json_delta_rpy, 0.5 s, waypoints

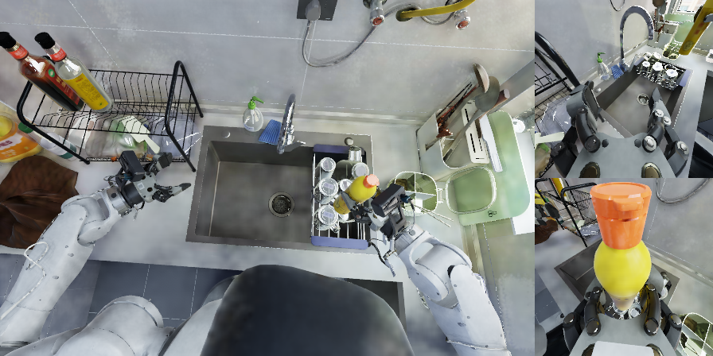R 425 -110 296, 59 78 -21, 80 -60 0, 55. L 357 333 254, 77 -62 -15, -63 -78 0, 87. Camera 185 38 931, 31 9 -95, 28 -96 0

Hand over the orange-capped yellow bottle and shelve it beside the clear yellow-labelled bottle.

{"right": {"position": {"x": -13.6, "y": 154.9, "z": 44.1}, "rotation": {"roll": 0.0, "pitch": -0.3, "yaw": 13.3}, "grip": 0.12}, "left": {"position": {"x": 17.7, "y": -179.8, "z": 17.9}, "rotation": {"roll": 0.3, "pitch": 0.5, "yaw": -25.9}, "grip": 0.73}}
